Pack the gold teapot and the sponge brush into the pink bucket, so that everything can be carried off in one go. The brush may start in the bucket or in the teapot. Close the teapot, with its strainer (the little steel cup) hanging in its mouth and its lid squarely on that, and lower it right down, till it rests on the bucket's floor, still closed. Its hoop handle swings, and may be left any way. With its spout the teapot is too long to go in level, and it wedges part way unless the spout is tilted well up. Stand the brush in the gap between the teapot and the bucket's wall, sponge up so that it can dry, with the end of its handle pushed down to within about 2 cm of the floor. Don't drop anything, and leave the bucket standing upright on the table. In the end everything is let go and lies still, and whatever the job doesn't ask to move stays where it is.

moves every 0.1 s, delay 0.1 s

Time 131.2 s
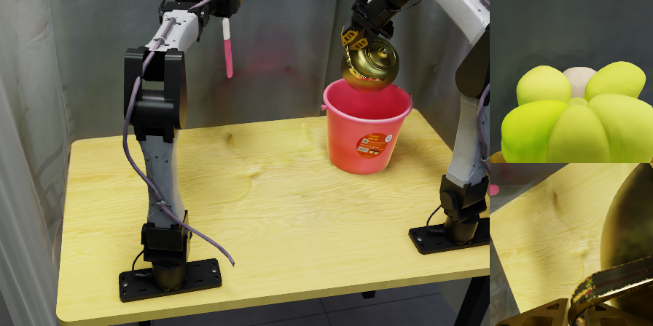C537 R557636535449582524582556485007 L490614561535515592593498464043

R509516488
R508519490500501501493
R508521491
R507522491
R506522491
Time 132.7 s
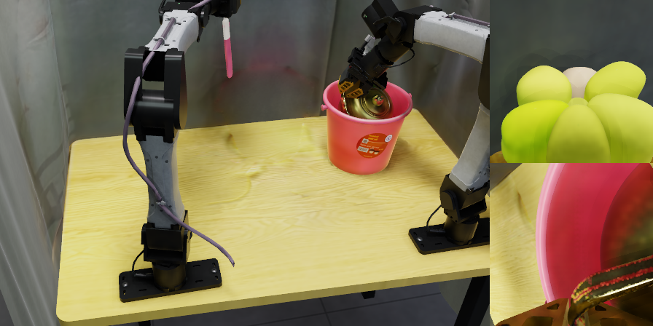C537 R559665533448582525581556484007 L490614561535515592593498464043

R505516492
R505515492
R505514492
R505514493
R505512493
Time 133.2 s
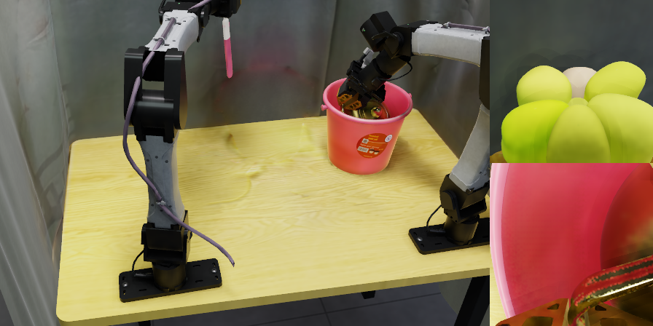C537 R559673533449582525581556484007 L490614561535515592593498464043

R505511493
R505511492
R505510493
R505506493
R505505493
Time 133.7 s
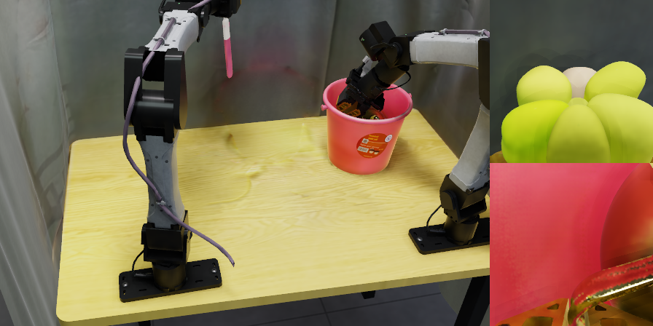C537 R559678533448582525581556484007 L490614561535515592593498464043

R505506494
R505507494
R505507493
R504506494
R504505493
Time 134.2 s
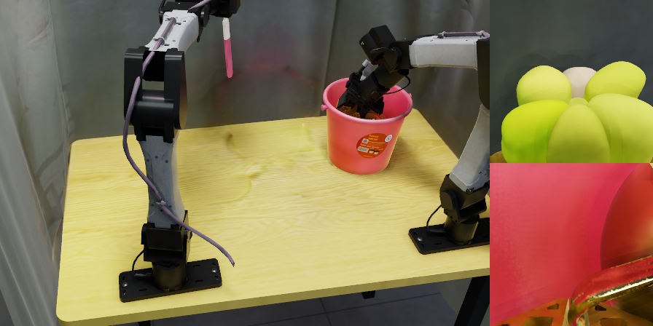C537 R559680533448582525581556484007 L490614561535515592593498464043

R504504493
R504504493
R504503494
R504503493
R505503493
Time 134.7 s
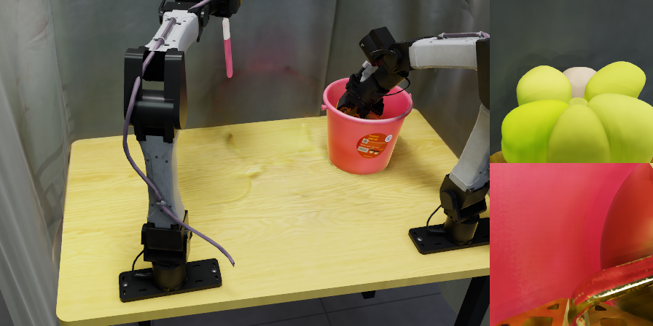C537 R559681533448582525581556484007 L490614561535515592593498464043

R505503493
R505503493
R504503494
R503503495
R502503497
R501503497
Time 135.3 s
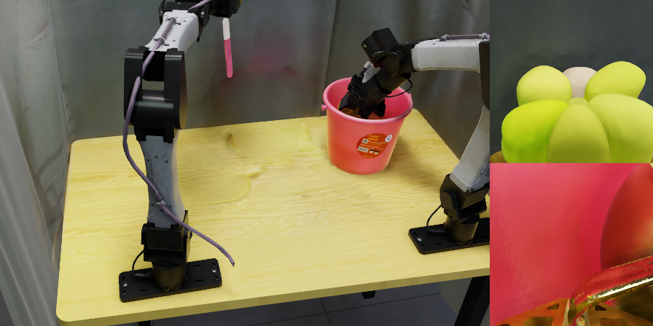C537 R560681532448581526581557485007 L490614561535515592593498464043

R501503498
R501503498
R501503498
R501503498
R500503499
R500503499
R500503499
R500503499
R500503499
R500503499
R500503499
R500501499499500500514
R500500499
R499499499499500500505
R500497502500501499495
R500495503
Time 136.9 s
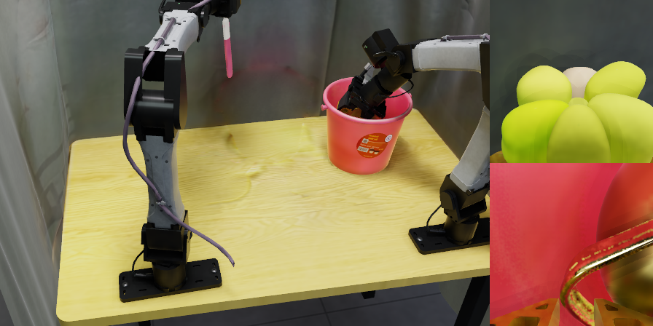C537 R560681530447581524581557485016 L490614561535515592593498464043

R501492504
R503488505502501500504
R505485507
R508479509504501500500 L504499499
R509474511505501500500 L508498497500501499490
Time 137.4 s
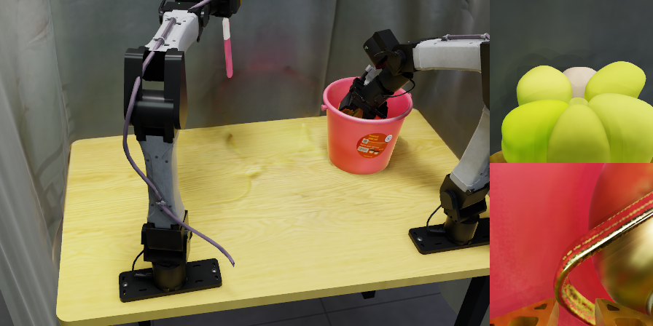C537 R561681529447582521581556482019 L490614561535515592593498464043

R509466512507501500500 L518495492
R508460513508500501500 L525492488500502499490
R508454513510500502500 L532488483
R509452512511500502500 L534487481499501499490
R507458511510499502500 L527488484499500498490
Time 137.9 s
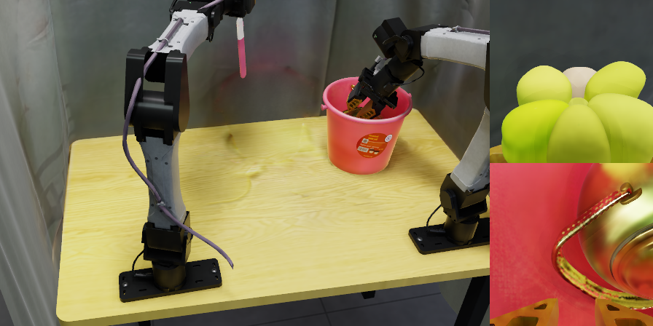C537 R566674529449584520581554479019 L500613557539515591592498461043

R510457510510499502500 L526484485501500498490
R514456508510499503500 L527480484501500498490
R514455508510499503500 L529478483
R517452507511498503500 L530473482503500497490
R520452506511498503500 L530470482504499497490
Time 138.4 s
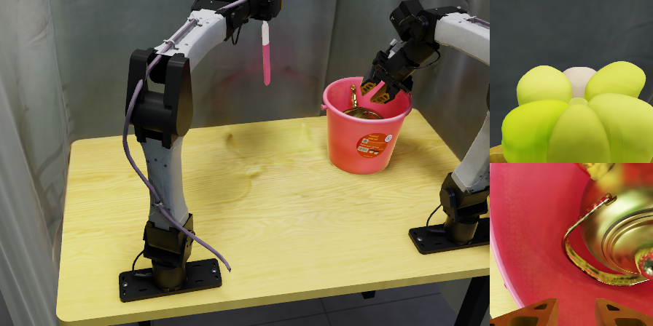C537 R573663529450583523581555477019 L514612551543518589590496457043

R521455506512498503500 L527472483503499497490
R522455506512497503500 L528473483503499497490
R524456505512497503500 L529475484502499497490
R523459506512497502500 L529479486
R522462505511496502500 L531483488501500498490
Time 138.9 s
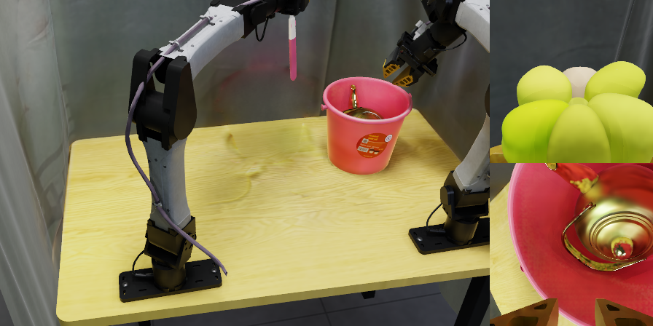C537 R585652529449582527579557476019 L529604542546514587589495454043

R520466505510495502500 L531491492
R517470507510495501500 L531498495498499499490
R510478508509495501500 L522502499
R507483508507495500500 L518503500498498500490
R506485508506496500500 L515502500
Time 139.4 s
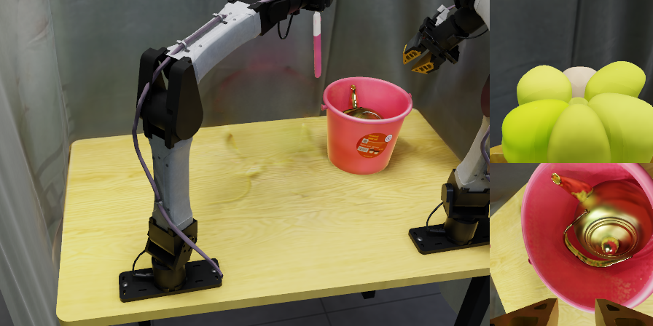C537 R593643528447579531578559479019 L540600536549513586587494452043

R506486509506497500500 L517502500499499500490
R505487508506497500500 L516504501
R504487507506497500500 L513504502
R503488507506497500500 L511503503
R502489507505497500500 L511502503499500500490
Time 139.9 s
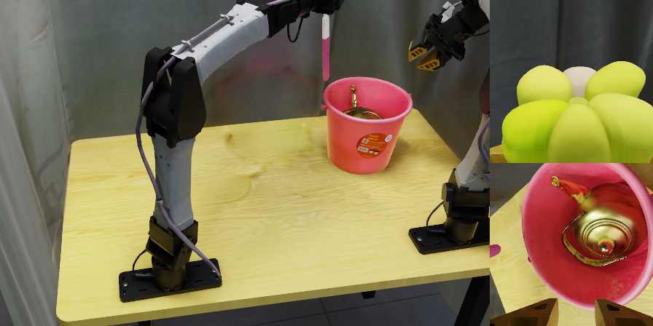C537 R596641529447579531578560481019 L545601534549513586587494452043

R501490507505498500500 L511503502
R500490508505498500500 L513504501
R500491507505498500500 L512504502
R499490507505498500500 L509504504
R499490508505498500500 L507504506
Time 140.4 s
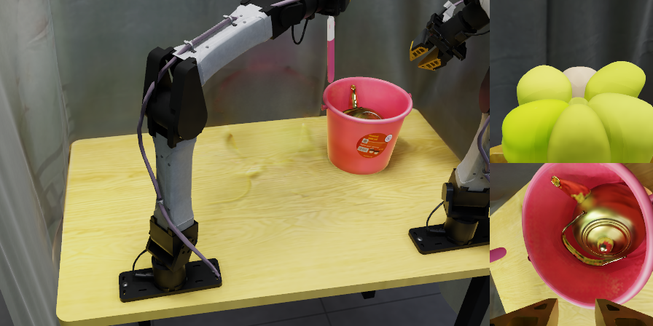C537 R596641529447579531578560482019 L547601533549513586587494451043

R500493506504499500500 L506503506
R500496504 L506503506
R500498503 L506503506
R500498502 L505503505
L503500502
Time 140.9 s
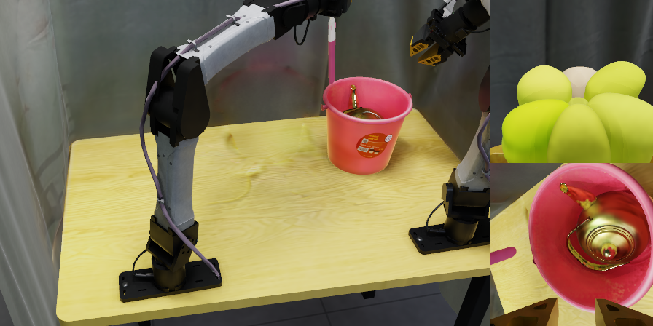C537 R596639530446578533578561485019 L548603534549514586587494452043

L501496500
L500496499
hold
L500502500
L500502500
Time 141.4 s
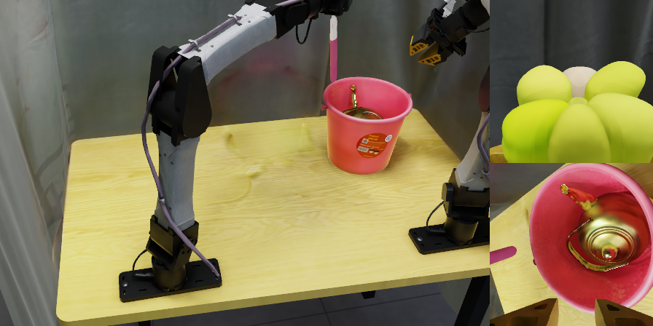C537 R596639530446577534578561485019 L549602534549513586587494452043

hold
L500502500
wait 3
L500502500
hold
L501504501
L501507501
L503513502
L504520503
L505528503
L505531503
L503530502
L501529501
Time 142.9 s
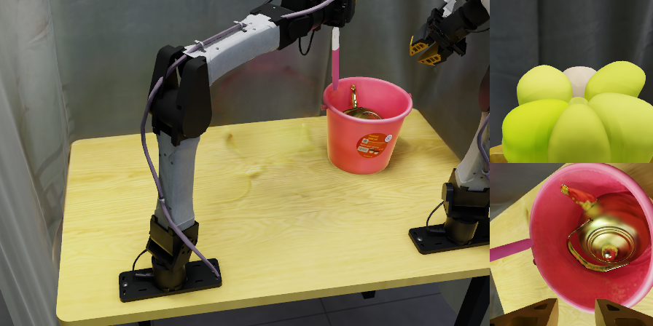C537 R596639530446577534578561485019 L551610536549514586587494452043

L499528500
L498527499
L498525498
L497523498
L497522497
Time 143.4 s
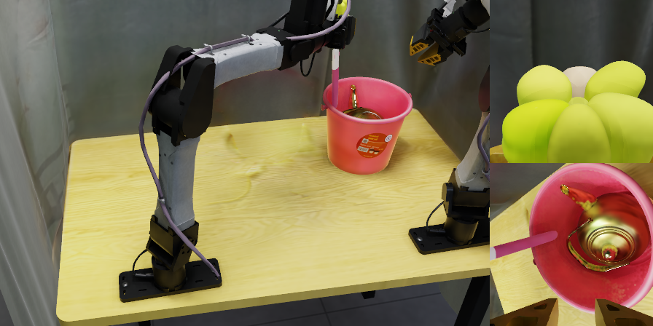C537 R596639530446577534578561485019 L552623537549515586587494452043

L497523497
L497524498
L498525498
L499526498
L500530499
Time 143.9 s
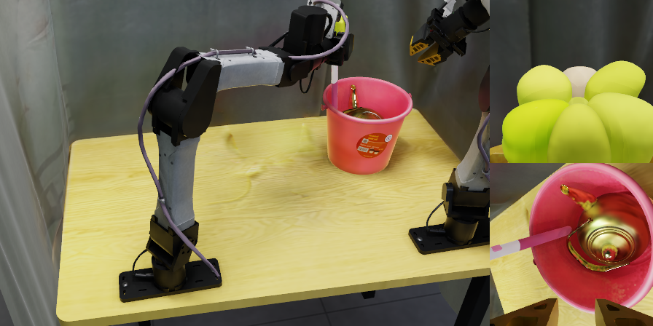C537 R596639530446577534578561485019 L552632538549513586587494452043

L501532500
L502535501
L502537501
L502536500
L502533500
